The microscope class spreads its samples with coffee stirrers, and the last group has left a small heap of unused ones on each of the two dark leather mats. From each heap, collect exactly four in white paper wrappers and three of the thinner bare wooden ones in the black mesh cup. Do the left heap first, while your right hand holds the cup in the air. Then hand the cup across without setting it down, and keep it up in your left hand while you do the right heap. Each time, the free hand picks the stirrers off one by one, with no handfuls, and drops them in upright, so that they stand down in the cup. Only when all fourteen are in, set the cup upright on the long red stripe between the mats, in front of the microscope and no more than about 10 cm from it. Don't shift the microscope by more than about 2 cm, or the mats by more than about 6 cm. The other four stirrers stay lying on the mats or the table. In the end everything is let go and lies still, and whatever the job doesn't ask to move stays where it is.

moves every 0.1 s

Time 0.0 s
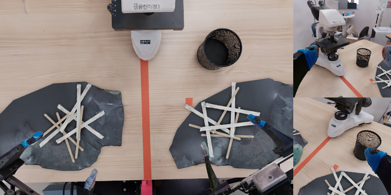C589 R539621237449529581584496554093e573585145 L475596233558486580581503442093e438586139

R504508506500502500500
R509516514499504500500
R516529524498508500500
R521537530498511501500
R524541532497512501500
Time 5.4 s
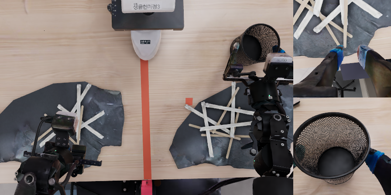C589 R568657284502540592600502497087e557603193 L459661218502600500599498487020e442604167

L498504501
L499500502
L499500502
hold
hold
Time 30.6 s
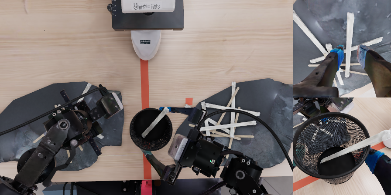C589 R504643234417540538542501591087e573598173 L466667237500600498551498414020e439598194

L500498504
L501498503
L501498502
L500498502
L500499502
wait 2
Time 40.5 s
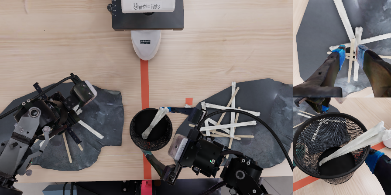C589 R504643234417540538542501591087e573598173 L453668242500600500559500419016e435595195

L501505497
L501505498
L501504498e498497504
L501503497e498496503
hold
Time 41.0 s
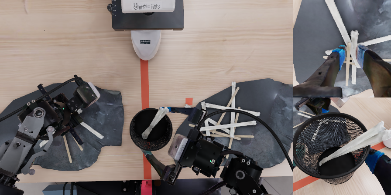C589 R504643234417540538542501591087e573598173 L454670241501600499558499419016e436595196

L497500500
hold
hold
hold
L498502501500501501500
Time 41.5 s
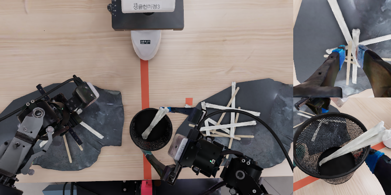C589 R504643234417540538542501591087e573598173 L453670241500600500559499419016e435595196

L498504501
L499505500
L502506499
L503504499499501499485
L503504499499500499485
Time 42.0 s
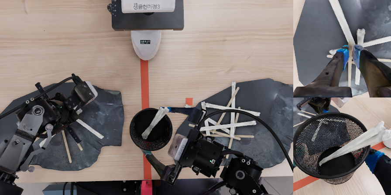C589 R504643234417540538542501591087e573598173 L452671242500600500558500419005e436595197

L502503498499500500495
L501502498
L501502498
L501503498
L502496498501500499497
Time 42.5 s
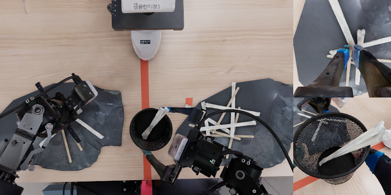C589 R504643234417540538542501591087e573598173 L453671243500600500558500419005e435594197

L502489498502499497497
L504479498504499494497e481489491
L503473499505498492497e477486489
L505473499505500492497
L507475500505500492497
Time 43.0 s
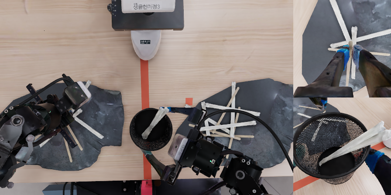C589 R504643234417540538542501591087e573598173 L455660243511599507560499420005e428590193

L505487498503500495497
L502496498
L501501498
L501501498
L501501498
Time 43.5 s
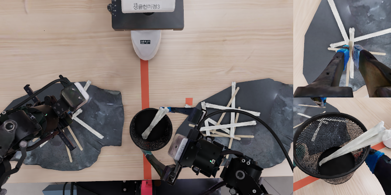C589 R504643234417540538542501591087e573598173 L456658243514599509560499420005e426589191

L501501498
hold
hold
hold
L502490500502499497507
L503479501505498494500
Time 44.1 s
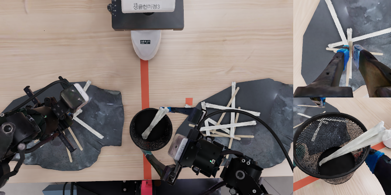C589 R504643234417540538542501591087e573598173 L457656243517598511560499420005e425588190

L506467502507497491500
L510460501508497489500
L516457502509498488500
L518457502508498488500
L521459501507497488500
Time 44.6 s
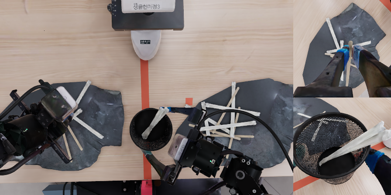C589 R504643234417540538542501591087e573598173 L464636244535590525564496424005e419582184

L522460502508497489500
L525461501507497489500
L527462501507497488500
L528463502507497488500
L529464501507497488500
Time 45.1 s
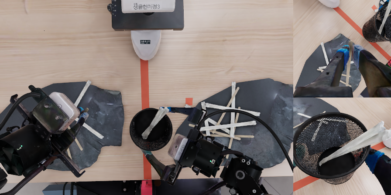C589 R504643234417540538542501591087e573598173 L477618245549578539569492428005e417579183

L532466501507498487500
L534466501507498486500
L535469500508497485500
L536471499509497484500e513520501
L536478496509497484500e515523496
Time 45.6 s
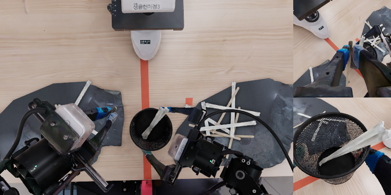C589 R504643234417540538542501591087e573598173 L493603246563558552571486430005e421585183

L536482493510497483500
L532494489511498484500
L530505484511499484500
L522522480509499487500
L516532478508499490500
